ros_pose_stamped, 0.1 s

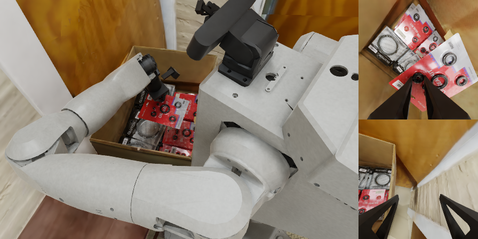R 469 -430 212, 78 3 -63, 33 -87 37, 89. L 428 -108 81, -10 -17 -98, -95 31 5, 25. Camera -14 342 979, 31 -40 -86, -79 -61 0
right_pose: {position: {x: 0.4691, y: -0.4298, z: 0.2117}, orientation: {x: 0.870, y: 0.237, z: 0.421, w: 0.099}}
right_gripper: {position: 0.0889}
left_pose: {position: {x: 0.4284, y: -0.1083, z: 0.0814}, orientation: {x: 0.587, y: -0.803, z: 0.039, w: 0.093}}
left_gripper: {position: 0.0250}

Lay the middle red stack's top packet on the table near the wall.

right_pose: {position: {x: 0.4691, y: -0.4299, z: 0.2116}, orientation: {x: 0.870, y: 0.236, z: 0.421, w: 0.099}}
left_pose: {position: {x: 0.4366, y: -0.0843, z: 0.1332}, orientation: {x: 0.577, y: -0.811, z: 0.031, w: 0.093}}
left_gripper: {position: 0.0000}
